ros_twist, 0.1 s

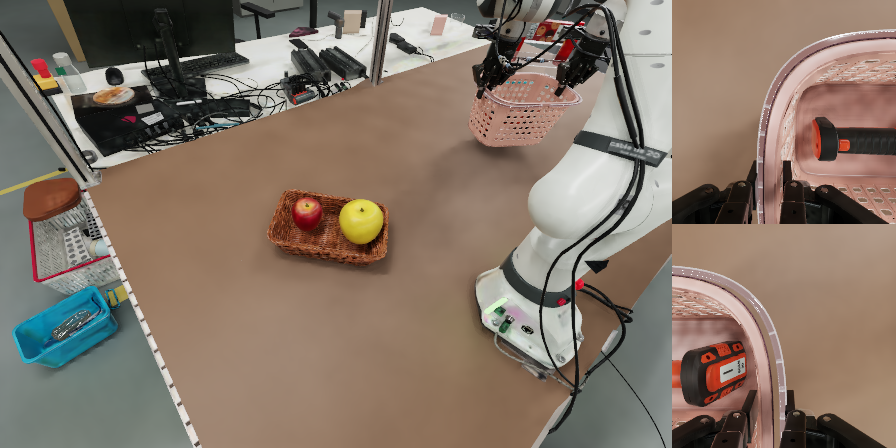R 312 -175 212, 0 2 -100, -49 -87 -2, 26. L 453 81 209, -1 0 -100, -48 -88 1, 21. Camera 2 1096 671, 48 -46 -75, -63 -77 8

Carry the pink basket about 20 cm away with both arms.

right_twist: {linear: {x: -0.001, y: -0.002, z: -0.063}, angular: {x: 0.00, y: 0.00, z: 0.00}}
right_gripper: {position: 0.000}
left_twist: {linear: {x: -0.002, y: 0.001, z: -0.064}, angular: {x: 0.00, y: 0.00, z: 0.00}}
left_gripper: {position: 0.000}
